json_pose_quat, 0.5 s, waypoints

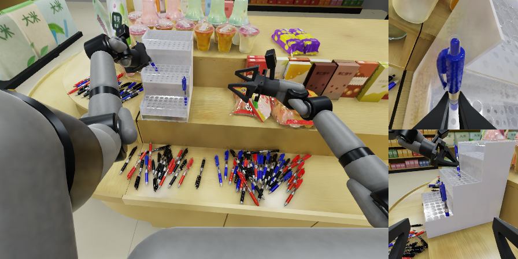R 624 -74 323, 38 93 0, 93 -38 -1, 89. L 762 236 321, 82 -33 -47, -6 -86 51, 10. Base. Camera 65 59 661, 70 0 -72, 0 -100 0
{"right": {"position": [0.624, -0.074, 0.323], "rotation": [0.398, -0.590, -0.390, -0.584], "gripper": 0.089}, "left": {"position": [0.762, 0.236, 0.321], "rotation": [0.246, 0.851, 0.095, 0.453], "gripper": 0.010}, "base": [0.000, 0.000, 0.000]}

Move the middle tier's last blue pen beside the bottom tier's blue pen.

{"right": {"rotation": [0.398, -0.596, -0.388, -0.580]}, "left": {"position": [0.761, 0.241, 0.340], "rotation": [0.211, 0.845, 0.080, 0.484], "gripper": 0.000}}
